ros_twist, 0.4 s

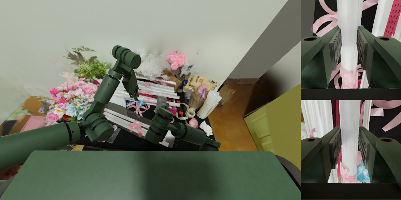R 520 -52 140, 69 -1 -72, -72 14 -68, 22. L 553 102 147, 11 -9 -99, 98 -18 13, 19. Base. Head 0 51. Camera 114 2 676, 62 0 -78, 0 -100 0

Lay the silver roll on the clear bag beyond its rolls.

right_twist: {linear: {x: -0.041, y: -0.003, z: 0.059}, angular: {x: -0.01, y: 0.00, z: 0.00}}
right_gripper: {position: 0.060}
left_twist: {linear: {x: 0.000, y: 0.000, z: 0.000}, angular: {x: 0.00, y: 0.00, z: 0.00}}
left_gripper: {position: 0.000}
cmd_vel: {linear: {x: 0.000, y: 0.000}, angular: {z: 0.000}}
head: {pan: 0.00, tilt: 0.00}
